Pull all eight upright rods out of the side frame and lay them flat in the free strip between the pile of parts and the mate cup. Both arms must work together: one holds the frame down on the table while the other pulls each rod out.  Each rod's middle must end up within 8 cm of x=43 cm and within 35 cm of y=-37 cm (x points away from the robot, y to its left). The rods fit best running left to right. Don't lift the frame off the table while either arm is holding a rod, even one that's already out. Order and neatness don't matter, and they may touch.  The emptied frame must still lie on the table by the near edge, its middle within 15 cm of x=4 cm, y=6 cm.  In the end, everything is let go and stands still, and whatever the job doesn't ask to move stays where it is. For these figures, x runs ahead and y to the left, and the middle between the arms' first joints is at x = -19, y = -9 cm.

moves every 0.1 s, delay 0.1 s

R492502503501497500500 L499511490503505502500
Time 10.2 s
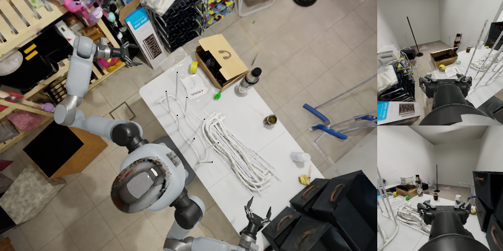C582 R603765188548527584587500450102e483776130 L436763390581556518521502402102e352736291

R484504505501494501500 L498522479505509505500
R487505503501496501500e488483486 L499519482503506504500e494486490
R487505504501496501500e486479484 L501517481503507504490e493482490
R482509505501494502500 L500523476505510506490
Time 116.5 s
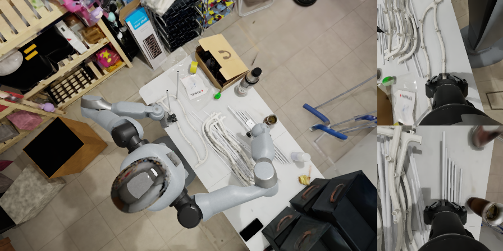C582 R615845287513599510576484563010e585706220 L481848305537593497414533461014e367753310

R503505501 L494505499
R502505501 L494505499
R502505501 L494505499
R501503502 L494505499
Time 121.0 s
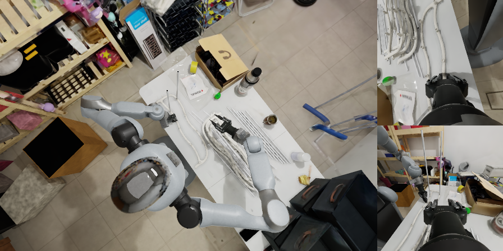C582 R535786304433545559567502574041e592706184 L481848305537593497414533461014e367753310

R465496507506498509500 L494505499
R464497507506498509500 L494505499
R464499507506498509500 L494505499
R464500506506497509500e500511522 L494505499
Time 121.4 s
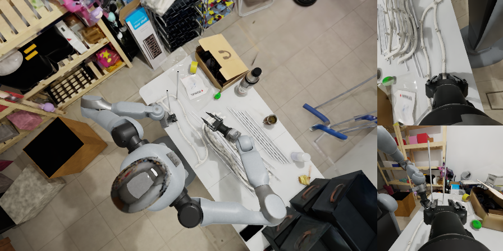C582 R521785307427530561565503576041e592713188 L481848305537593497414533461014e367753310

R465499508506498509500e499509526 L494505499
R465502507506498508500 L494505499
R466503505506498508500 L494505499
R466502506506498508500 L494505499
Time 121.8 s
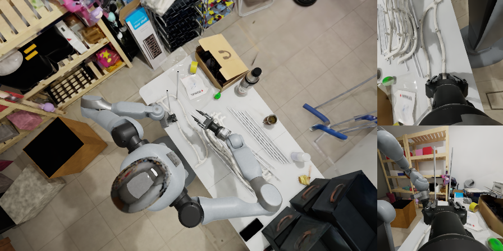C582 R506784310422515561562503579041e591719198 L481848305537593497414533461014e367753310

R467500508506498509500e494518527 L494505499
R469500508505498508500e493516528 L494505499
R481503504502499504500 L494505499
R485502503502499503500 L494505499
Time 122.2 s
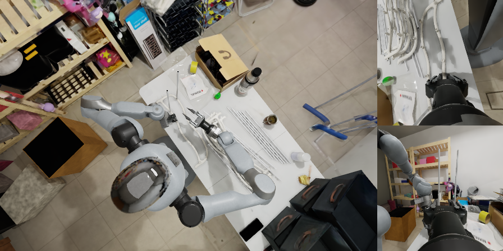C582 R494784313419502559559504581041e589726206 L481848305537593497414533461014e367753310

R485501504502500502500 L494505499
R484500504502500502500 L494505499
R487498503e496502512 L494505499
R489499502501499502500e497500512 L494505499
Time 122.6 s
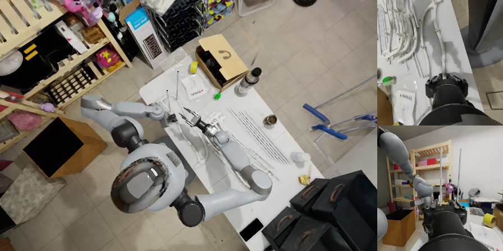C582 R489784314419498559559503581041e588729209 L481848305537593497414533461014e367753310

R492500501 L494505499
R494502501 L494505499
R495501502500500501500 L494505499
R494501501 L494505499
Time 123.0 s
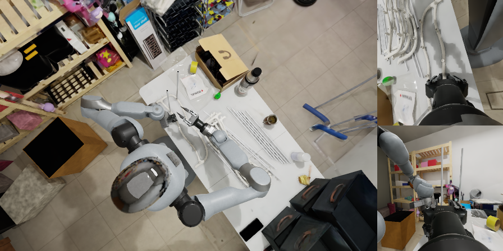C582 R486783315419496558558504581041e587730212 L481848305537593497414533461014e367753310

R495501501 L494505499
R495500501501500501500 L494505499
R496499501 L494505499
L494505499
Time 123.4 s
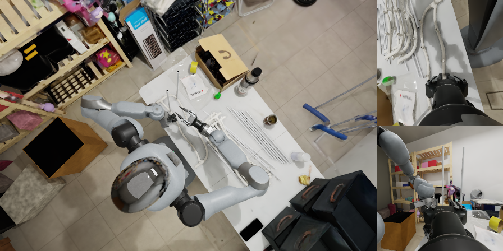C582 R484784315419495558558504582041e586731214 L481848305537593497414533461014e367753310

L494505499
L494505499
L494505499
L494505499
L494505499
L494505499
L494505499
L494505499
L494505499
L494505499
L494505499
R489499509500500500494 L494505499
R478498518500500500494 L494505499
R470496521500499500489 L494505499
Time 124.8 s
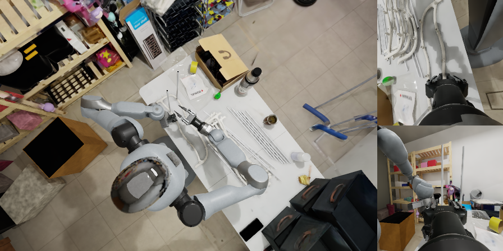C582 R480783319419495558558504581037e584732217 L481848305537593497414533461014e367753310

R470497520500499500492 L494505499
R478497516500499500487 L494505499
R485498511500500500490 L494505499
R494500506500501500474 L494505499
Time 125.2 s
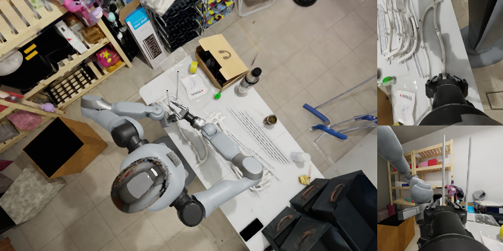C582 R471782326419496558558504581023e580734225 L481848305537593497414533461014e367753310

R497500500500500500478 L494505499
R500501499500500500488 L494505499
R500501500500500500492 L494505499
R500501500500500500492 L494505499
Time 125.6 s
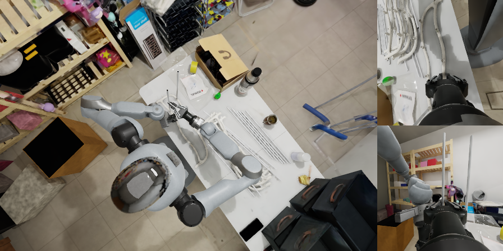C582 R470782326419496558558503581009e580733226 L481848305537593497414533461014e367753310

R500501499500500500492 L494505499
R500497499 L494505499
R501493500 L494505499
R502479500 L494505499
R502466500 L494505499
R502444501502500502492 L494505499
R502437500 L494505499
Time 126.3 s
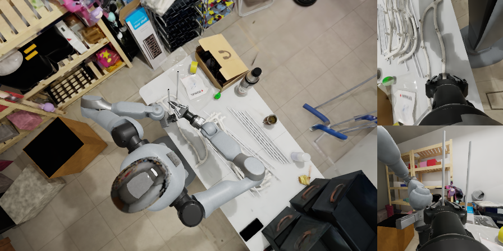C582 R471771326419496558558504581009e582728224 L481848305537593497414533461014e367753310

R502462498 L494505499
R499485497 L494505499
R499501497 L494505499
L494505499
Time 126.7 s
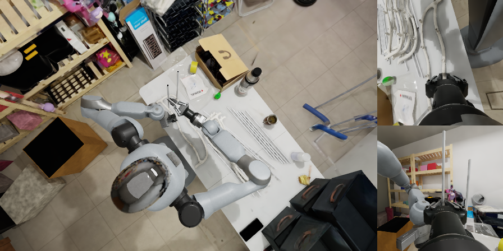C582 R472761326419495558558503581009e584721222 L481848305537593497414533461014e367753310

L494505499
L494505499
L494505499
L494505499
L494505499
L494505499
L494505499
L494505499
L494505499
R514498496498500498492 L494505499
R528496491497501495492 L494505499
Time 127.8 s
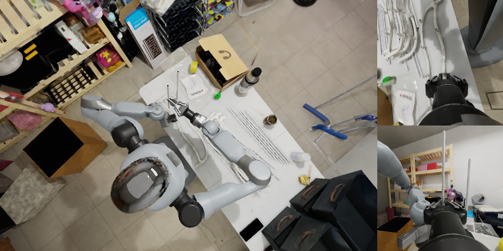C582 R473761325418497557557505582009e585719220 L481848305537593497414533461014e367753310

R531495493497502495492 L494505499
R529497492496501494492 L494505499
R531500491494501492492 L494505499
R536499492494503491492 L494505499
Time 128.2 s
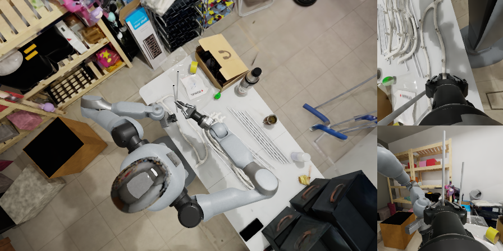C582 R486761321420508559560504580009e588710211 L481848305537593497414533461014e367753310

R536501491494502491492e503468477 L494505499
R536503491493502491492e501470478 L494505499
R536504493493503490492 L494505499
R535504492494502491492 L494505499
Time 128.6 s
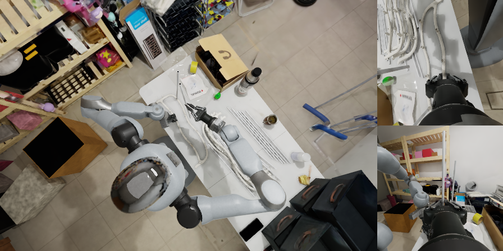C582 R501762318424525560563504578009e590699202 L481848305537593497414533461014e367753310

R535505492494502491492 L494505499
R537507494493503491492 L494505499
R537507494494503491492 L494505499
R537508494494502491492 L494505499
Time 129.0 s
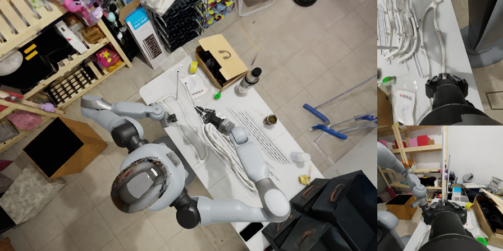C582 R514765314429540559565504576009e589691195 L481848305537593497414533461014e367753310

R537509494493502491492 L494505499
R537510495493503490492 L494505499
R537511494494503490492e498492491 L494505499
R536511494494502491492e498494493 L494505499
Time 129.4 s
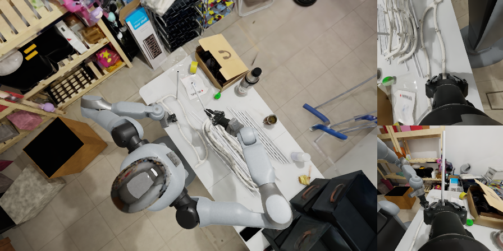C582 R528770311437555555568503574009e587685192 L481848305537593497414533461014e367753310

R536511495494502492492 L494505499
R536512496494502491492 L494505499
R535513495493503490492 L494505499
R534514494493503490492 L494505499
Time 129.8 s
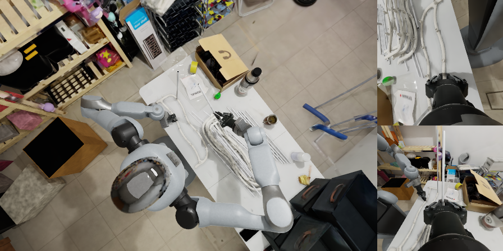C582 R543776308447567551570501571009e586682191 L481848305537593497414533461014e367753310

R533515494493502491492 L494505499
R533516494493502491492 L494505499
R534516495494502491492 L494505499
R533517494494502491492 L494505499
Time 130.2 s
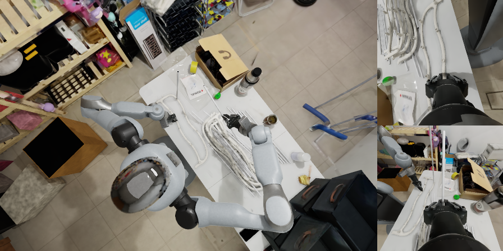C582 R556782305457578546572499570009e585679193 L481848305537593497414533461014e367753310

R533518494493502491492 L494505499
R532518494493502491492 L494505499
R532519495493502490492e499502510 L494505499
R531520494493502490492e500503511 L494505499
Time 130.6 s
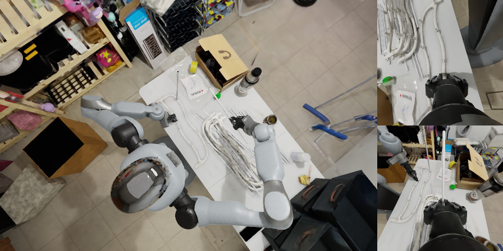C582 R569791302470587538573496568009e584678197 L481848305537593497414533461014e367753310

R528520495494502492492 L494505499
R529522495493502491492 L494505499
R530524494493502491492 L494505499
R527524495493502491492 L494505499
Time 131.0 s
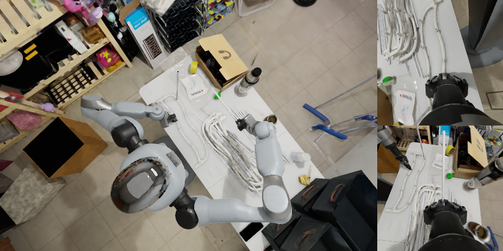C582 R580799299481594530574494567009e583679203 L481848305537593497414533461014e367753310

R528525493493503491492 L494505499
R526525494493502491492 L494505499
R526527494493502491492 L494505499
R524528495493502490492 L494505499
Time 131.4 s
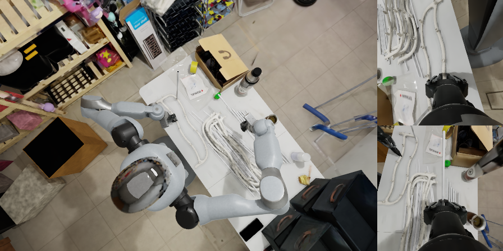C582 R591810296494598521576491565009e582681211 L481848305537593497414533461014e367753310

R523528494493502491492 L494505499
R521529494494501492492 L494505499
R522530494494501492492 L494505499
R520531493494502493492 L494505499
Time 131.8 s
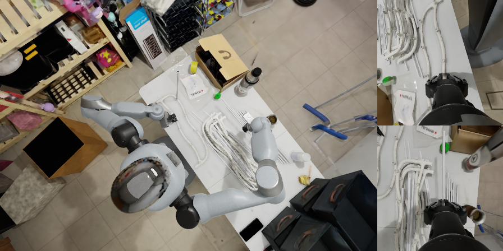C582 R600822293507599511576488564009e582687218 L481848305537593497414533461014e367753310

R518532495497501496492e503525510 L494505499
R516533495 L494505499
R514530495 L494505499
R510519497 L494505499
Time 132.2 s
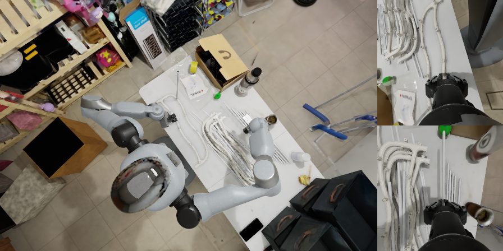C582 R606834291510599509576487564009e583696222 L481848305537593497414533461014e367753310

R508516498 L494505499
R507516499 L494505499
R505516498 L494505499
R504513499e503514497 L494505499
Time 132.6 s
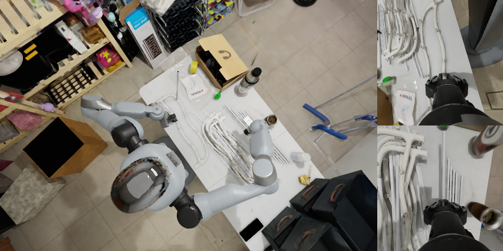C582 R608841289510599508576487564009e583701223 L481848305537593497414533461014e367753310

R504510500e503512497 L494505499
R502508500 L494505499
R502506501 L494505499
R503505501 L494505499
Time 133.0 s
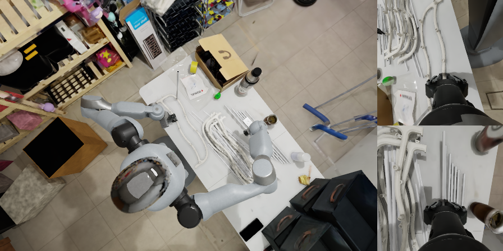C582 R609845289510599508576487564009e584705222 L481848305537593497414533461014e367753310

R503505501 L494505499
R503505501 L494505499
R502505501 L494505499
R502503501 L494505499
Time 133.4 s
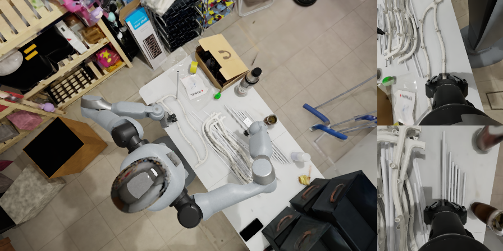C582 R609847289510599508576487564009e584707223 L481848305537593497414533461014e367753310

R501501501500500499514 L494505499
R501500501500500499510 L494505499
R501500502500500499508 L494505499
R500500502 L494505499
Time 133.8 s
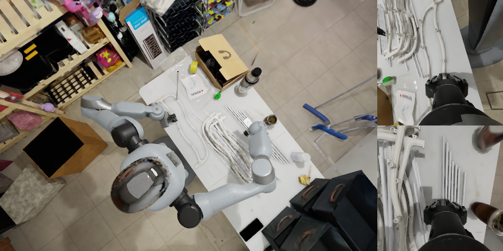C582 R610847289510599508576487563018e584707223 L481848305537593497414533461014e367753310

L494505499
L494505499
L494505499
L494505499
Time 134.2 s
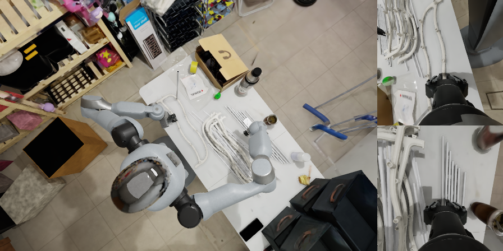C582 R610847289511599508576486563018e584706222 L481848305537593497414533461014e367753310

L494505499
L494505499
L494505499
L494505499
L494505499
L494505499
L494505499
L494505499
L494505499
L494505499
L494505499
L494505499
R497481499503500503500 L494505499
R493463499506499506500 L494505499
R484452504511500510500 L494505499
R471452510513500513500 L494505499
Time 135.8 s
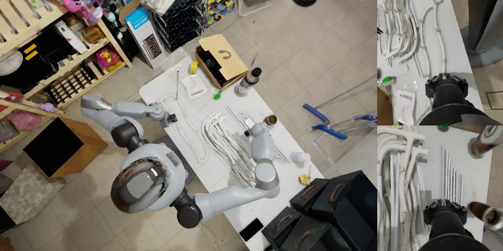C582 R606836290503599517577487563018e586701215 L481848305537593497414533461014e367753310

R460459514513499514500 L494505499
R456464519514499514500e507496465 L494505499
R453467519514499514505e507502467 L494505499
R453467519514499514505 L494505499
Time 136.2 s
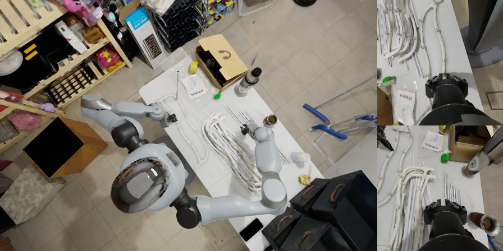C582 R589821297483592535578491561020e589696201 L481848305537593497414533461014e367753310

R453467519513498514508 L494505499
R454467520513499514505 L494505499
R454467519514499513508 L494505499
R453469518514499513506 L494505499
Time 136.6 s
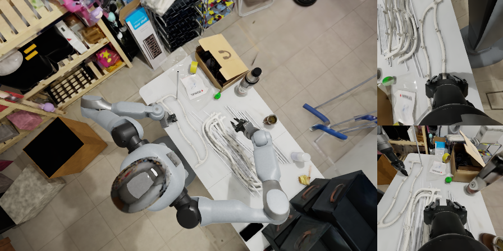C582 R570807305466578552579494561028e591698192 L481848305537593497414533461014e367753310

R453469518513499514508 L494505499
R453468519513499514506e503520487 L494505499
R454468518513499514507e503521490 L494505499
R454468518513499514505 L494505499
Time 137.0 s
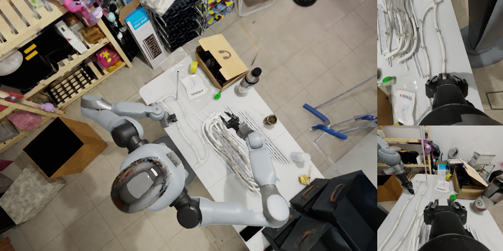C582 R551794313451558565579498561037e592704188 L481848305537593497414533461014e367753310

R460476516511499511506 L494505499
R465483513509499509500 L494505499
R469488511508499509500 L494505499
R468492512508499509500 L494505499
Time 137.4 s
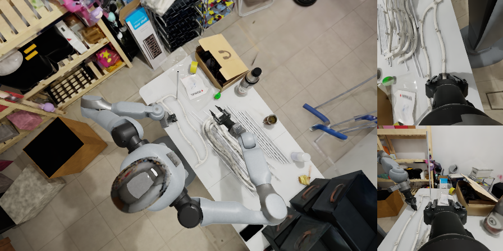C582 R536785319443541571578501562043e592710189 L481848305537593497414533461014e367753310

R467496513508499508500e499511519 L494505499
R466497513508499508500e498508523 L494505499
R467500512507499508500 L494505499
R467502512507499508500 L494505499
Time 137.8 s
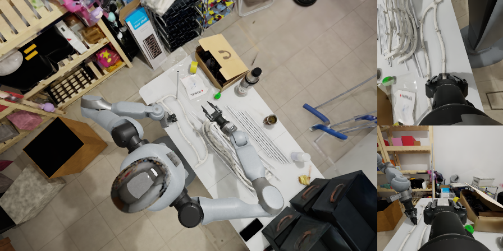C582 R523783325439524575578502563043e591716197 L481848305537593497414533461014e367753310

R468501512507499508500 L494505499
R468500513508499508500e493514531 L494505499
R468501514508499508500e491513534 L494505499
R469505511506499507500 L494505499
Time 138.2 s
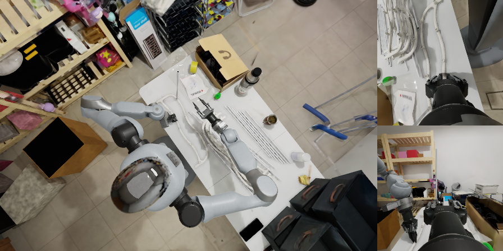C582 R509782331436508576576504564043e589724206 L481848305537593497414533461014e367753310

R482504507504500505500 L494505499
R486502506502500503500 L494505499
R487499508503500502500e495502516 L494505499
R485498506503499502500e494502517 L494505499
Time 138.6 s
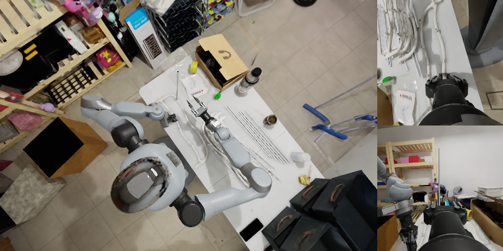C582 R502782334436500576576505564043e587729213 L481848305537593497414533461014e367753310

R488502504 L494505499
R493501504501500501500 L494505499
R493501503 L494505499
R494501503501500501500 L494505499
